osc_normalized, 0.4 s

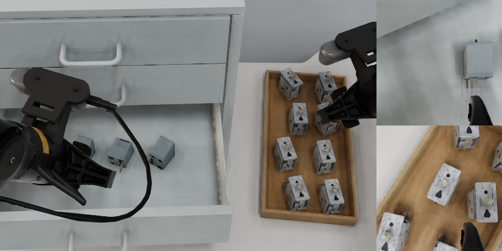R 535 -247 91, 43 21 -88, 43 -90 -1, 41. L 398 133 159, 48 -17 -86, -35 -94 -1, 32. Camera -1 -3 765, 60 -1 -80, -1 -100 1

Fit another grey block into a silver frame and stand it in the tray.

[0.023, 0.007, -0.046, 0.012, -0.014, -0.002, 0.16, 0.027, -0.001, -0.036, 0.004, -0.001, -0.005, 0.35]
